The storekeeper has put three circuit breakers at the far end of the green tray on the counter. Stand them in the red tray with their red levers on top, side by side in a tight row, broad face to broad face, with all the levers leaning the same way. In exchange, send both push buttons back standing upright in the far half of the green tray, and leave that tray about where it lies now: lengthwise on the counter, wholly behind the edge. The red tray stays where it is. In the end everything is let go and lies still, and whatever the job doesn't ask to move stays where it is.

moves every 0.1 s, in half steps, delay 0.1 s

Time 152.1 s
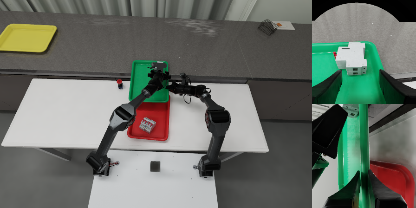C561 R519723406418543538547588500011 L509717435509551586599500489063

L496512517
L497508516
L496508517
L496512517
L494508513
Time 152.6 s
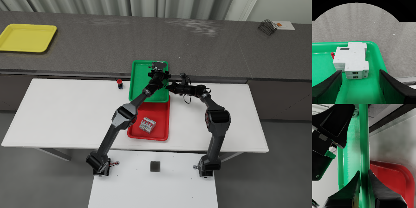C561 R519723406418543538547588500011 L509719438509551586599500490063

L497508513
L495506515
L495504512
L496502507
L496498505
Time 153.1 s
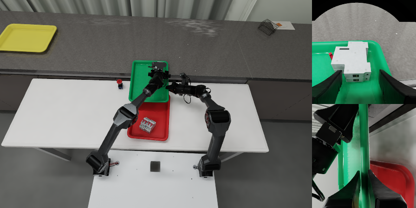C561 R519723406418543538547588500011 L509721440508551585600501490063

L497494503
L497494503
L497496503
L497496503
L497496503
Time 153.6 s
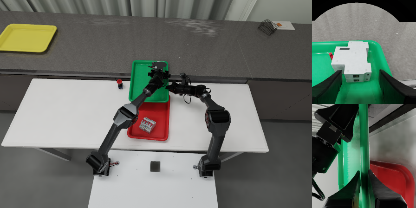C561 R519723406418543538547588500011 L509722440508551585600501490063

L497496503
L497496503
L497496503
L496496502
L496496502
L497496503
L497496503
L496496502
L496494502501500498460
L497496503501500498460
L497494503501500498460
L499492502501502498460
L499492502501500498460
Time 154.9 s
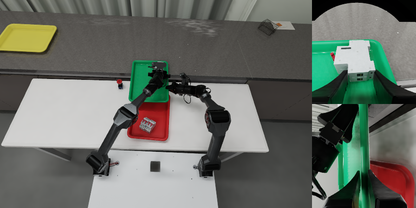C561 R519723406418543538547588500011 L509722440508552585600501491044

L499492502501500498460
L499492502
L499492502
L500472497
L498450493504502498490
L496442483504500498490
L495434478504496498490
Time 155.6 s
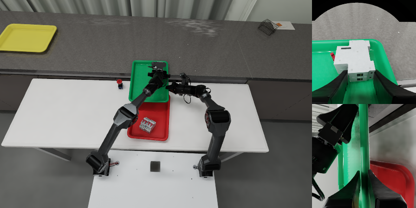C561 R519723406418543538547588500011 L508721439506553584600502492044

L489440467505490497490
L487450457507486495490
L481464439507478495490
L478478428507472495490
L482478447505480497490
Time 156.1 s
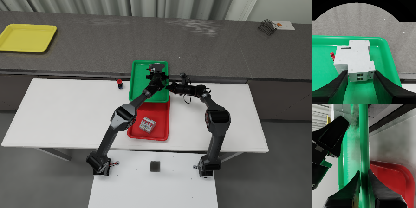C561 R519723406418543538547588500011 L504718428495554584600500506044

L478480446507476498490
L469482444504474501490
L465484452506474502490
L467486453505476504490
L467488459505478504490
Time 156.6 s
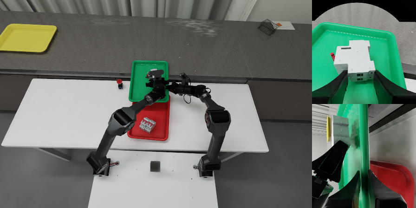C561 R519723406418543538547588500011 L501718418486553583598497518044

L466490460503478505490
L466490466505478507490
L467488474503482508490
L470488480505484510490
L470490482505486510490
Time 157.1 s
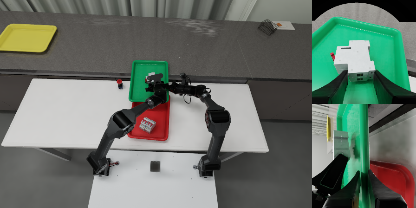C561 R519723406418543538547588500011 L500719413480554582596496526044

L470492482504486511490
L470494482504486511490
L469494481504486511490
L469492484504486511490
L471490491504488511490
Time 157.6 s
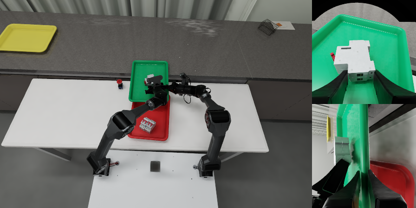C561 R519723406418543538547588500011 L498720409476554581595496530044

L473488495504490511490
L474488496504492511490
L474488496504492511490
L474488496504492511490
L474490496504492511490
L474490496504492511490
L479490497505492510490
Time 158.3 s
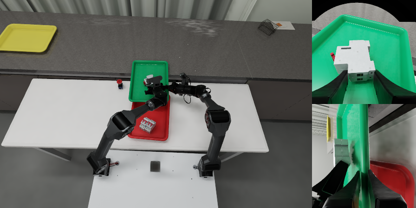C561 R519723406418543538547588500011 L497719409475554580595497532044

L483492498503494508490
L483492498503494508490
L483492498503494508490
L483492498503496508490
L483492498503496508490
L483492498502496510490
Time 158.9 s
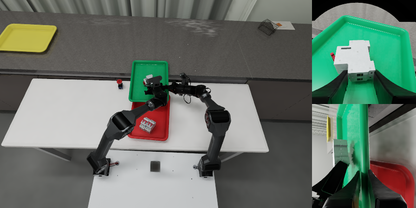C561 R519723406418543538547588500011 L497719409474553581595497532044

L484492500503496508490
L484492500503494508490
L484492500503494508490
L484492500503496508490
L484492500503496508490
L484494500503496508490
L484494500503496508490
L486492501503496508490
L487492500502496507490
L487492500502496507490
L486500498503494508490
L485506495502492507490
L484512494502492507490
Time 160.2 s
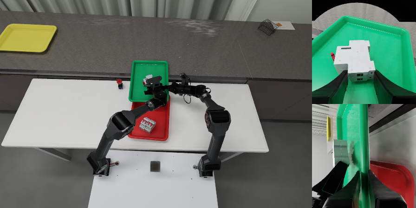C561 R519723406418543538547588500011 L497719409474553581595496532044

L483516496502494510490
L481520497502494510490
L483520498502494510490
L486520501502496510490
L487516500502496510490
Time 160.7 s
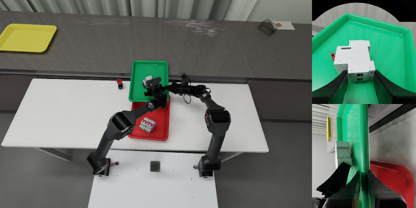C561 R519723406418543538547588500011 L496721408473553581594496534044

L489514501501496511490
L489512501501496511490
L489512501499496510490
L489510501499496510490
L487510500499496510490
L487510500501496508490
L487512500501496508490
L487512500499496510490
L487512500499496510490
L487512500499496510490
L487510500499496510490
L487510500501496508490
L487510500501496508525
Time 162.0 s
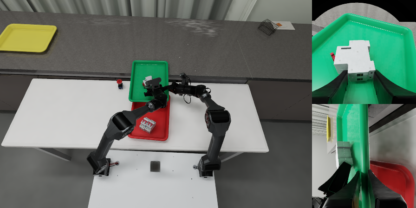C561 R519723406418543538547588500011 L496722408473552581594496534044

L487512500499496510525
L487512500499496510521
L489512498499496510500
L487512500499496510500
L487512500499496510500
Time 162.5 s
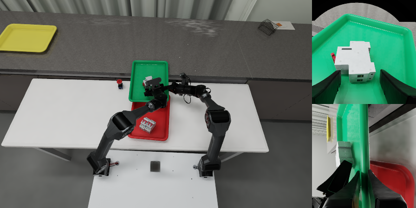C561 R519723406418543538547588500011 L496721408473552581594496534067

L489512498501496508500
L489512498501496508500
L489514498499496510500
L494504482498496509500
L497492466495496509500
L494474452489496509500
L483462443484498510500
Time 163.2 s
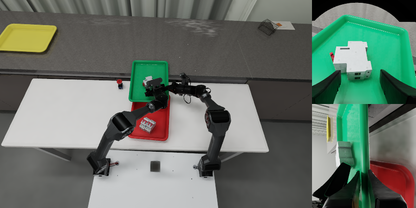C561 R519723406418543538547588500011 L498718405475552581595496532067

L464468453471502512500
L452480467463508513500
L449498477457516513500
L448508487458518512500
L462514491468514509500
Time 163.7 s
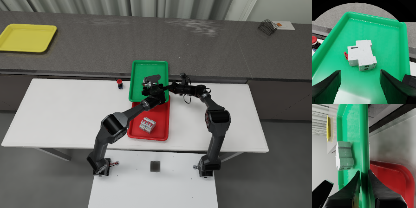C561 R519723406418543538547588500011 L492710398479568571597505524067

L472518492472518508500
L477520493474520506500
L482520493472522505500
L485522495473524503500
L488524495475526502500
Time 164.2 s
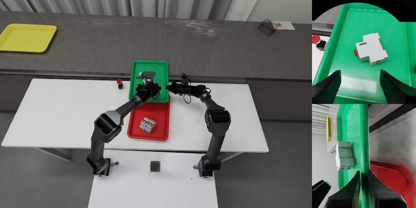C561 R519723406418543538547588500011 L487710396486579560599511508067

L494524495479522500500
L500522497483520498500
L503520500486518498500
L506520500490512497500
L509518502493508496500
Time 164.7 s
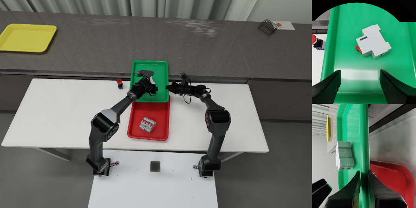C561 R519723406418543538547588500011 L484710395492584554599512497067

L510518503495504496500
L510520503495502496500
L510520503495502496500
L510520503495502496500
L510520503495502496500
L510520503
L511520502
L510518503
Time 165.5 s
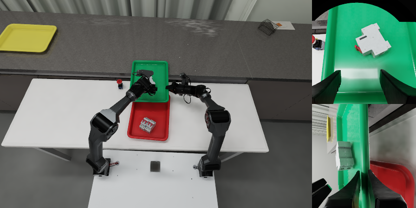C561 R519723406418543538547588500011 L485710395494584553599510496067

L507516504
L506516502
L506516502
L506516502
L506516502
L506516502
L506514502
L503508503
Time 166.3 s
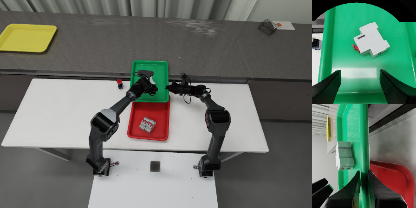C561 R519723406418543538547588500011 L485712395494585552599510495067

L502504501
hold
hold
L497500500496506499500
L496500499494512498500
L494500498490524497500
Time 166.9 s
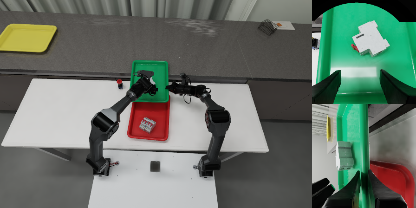C561 R519723406418543538547588500011 L485713395497587550599509491067

L494500495488532495500
L494498492487538494500
L495496490487540491500
L498492490490544487500
L499488492495544485500
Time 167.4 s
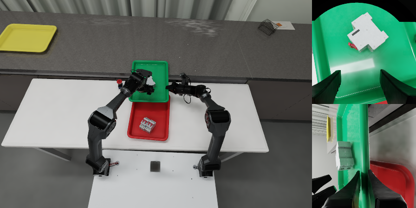C561 R519723406418543538547588500011 L482714395510591541595504468067

L502488491496544483500
L507492492497544482500
L508492494500544479500
L509492492501544477500
L510490495504542474500
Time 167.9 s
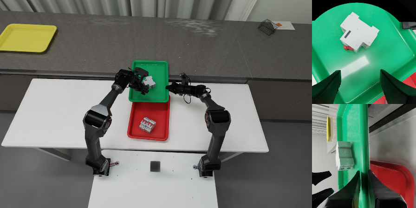C561 R519723406418543538547588500011 L480713396530589534580496441067

L511486496505540473500
L513488498508540470500
L514490496509538468500
L514492496509534468500
L517492496508530470500
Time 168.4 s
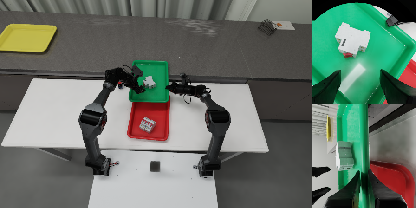C561 R519723406418543538547588500011 L477712398550581531561493421067

L521492494504522474500
L523494491500516476500
L522496490498514475500
L523496485495510478500
L524494484493506481500
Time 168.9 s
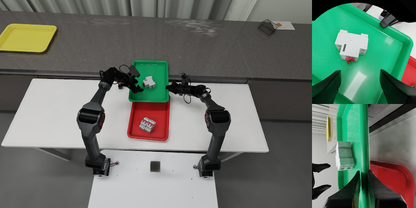C561 R519723406418543538547588500011 L476712400559575530551495414067

L526492482490504484500
L527490484490502484500
L527490484490502484500
L527490484490502484500
L527488484490502484500
L527488484490502484500
L523490485492502485500
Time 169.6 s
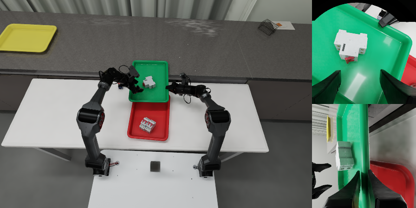C561 R519723406418543538547588500011 L477712400560575529550494413067

L522490487492500485500
L520490489493500486500
L520490489493500486500
L520490489493500486500
L520490489493500486500
L520492489493500486500
L520492489493500486500
L520490489493500486500
L520490489493500486500
L520490489493500486500
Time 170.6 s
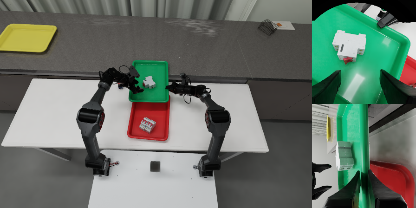C561 R519723406418543538547588500011 L477712400561574529550493414067

L518490492499506483500
L515490497503510479500
L511490502507514474500
L510490503508514472500
L511490502508514472500
L514488496504510477500
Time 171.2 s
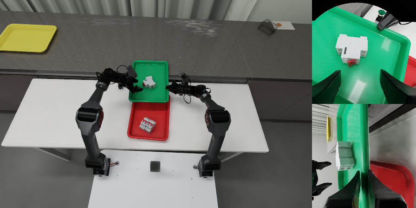C561 R519723406418543538547588500011 L475713403568567530543497410067

L517488496502510476500
L518488494504510474500
L519488493500508476500
L519486490497506479500
L522484487494504482500
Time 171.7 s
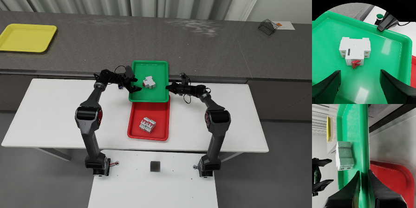C561 R519723406418543538547588500011 L474714404572562531540500408067

L523482485493504484500
L523482485493504484500
L523482485493504484500
L523482485493504484500
L523482485493502484500
L523482485493502484500
L519484487495502485500
L518486489495502488500
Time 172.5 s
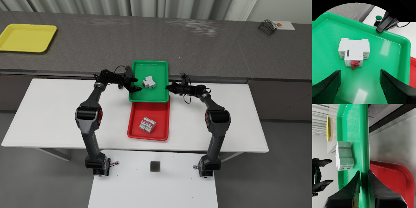C561 R519723406418543538547588500011 L475713404573561530540498408067

L518486489495502488500
L516486490495502488500
L516486490495502488500
L516486490495502488500
L516484490496502489500
L516484490496502489500
L512488492498502490500
L511488494498500490500
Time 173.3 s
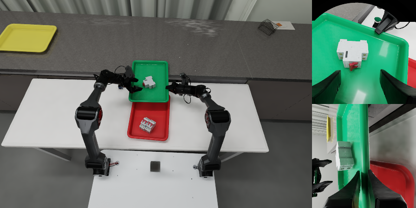C561 R519723406418543538547588500011 L476713403574560529539497408067

L511490494497500492500
L511490494497502492500
L511490494498502493500
L511490494498502493500
L510490495498500493500
L510490495498500493500
L510490495498500493500
L508490494498500493500
L508490494498500493500
L507490495498500493500
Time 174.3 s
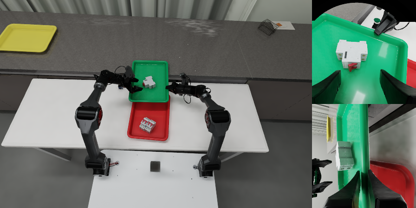C561 R519723406418543538547588500011 L476713403575559529539495408067

L507490495
L507490495
L507492495
L507492495
L507492495
L507492495
L507492495
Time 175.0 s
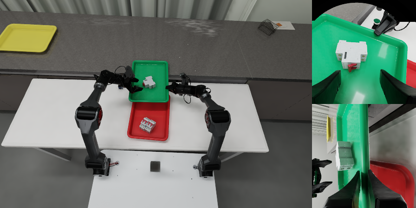C561 R519723406418543538547588500011 L477712403576558529540495408067

L504492495
L504494495
L503496497
L503496497
L501496498
L497498503505504494500
L495498509511506491500
